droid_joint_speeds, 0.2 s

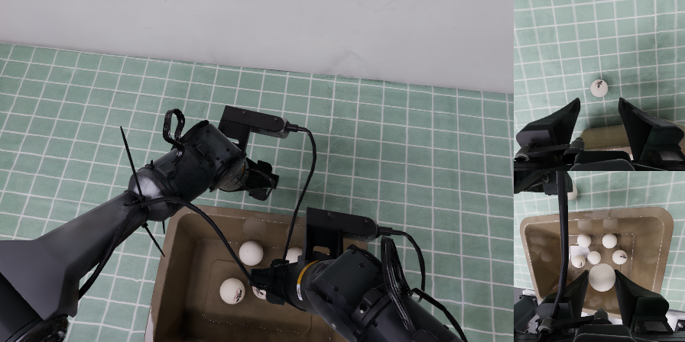R joints 49 91 -65 1 56 48, 224 -45 134, 12 18 -98, 1 -98 -18, 39. L joints -34 115 -87 6 50 -31, 390 62 82, 27 -5 -96, -11 -99 2, 63. Camera 131 -9 753, 37 6 -93, 13 -99 -1

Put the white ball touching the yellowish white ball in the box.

[0.11, 0.03, 0.11, -0.02, -0.15, 0.13, 0.66, 0.01, 0.10, 0.05, 0.00, -0.14, 0.00, 0.37]
